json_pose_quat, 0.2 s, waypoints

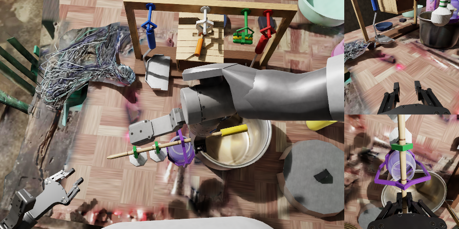R 320 -36 286, 6 2 -100, 98 19 6, 9. L 264 284 131, 69 -69 -21, -70 -71 0, 30. Camera 127 20 967, 35 -1 -94, -2 -100 0
{"right": {"position": [0.320, -0.036, 0.286], "rotation": [0.016, 0.635, 0.772, 0.025], "gripper": 0.009}, "left": {"position": [0.264, 0.284, 0.131], "rotation": [0.240, 0.718, -0.296, 0.582], "gripper": 0.030}}

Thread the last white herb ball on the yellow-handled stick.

{"right": {"position": [0.358, -0.107, 0.296], "rotation": [0.025, 0.632, 0.773, 0.042], "gripper": 0.000}, "left": {"position": [0.263, 0.283, 0.131], "rotation": [0.240, 0.719, -0.296, 0.582]}}
